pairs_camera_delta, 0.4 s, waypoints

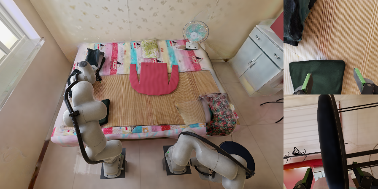R 823 652 1252, 100 -4 6, -3 56 83, 87. L -463 -115 1263, -6 34 94, 95 -26 16, 87. Camera 1268, -2 -56 -83

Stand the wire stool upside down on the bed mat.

R: position x=+5 y=-4 z=+1 rotation rx=+0.0 ry=+1.7 rz=-0.6 grip=-40 | L: position x=+0 y=+0 z=+0 rotation rx=-0.1 ry=+0.0 rz=+0.0 grip=+1
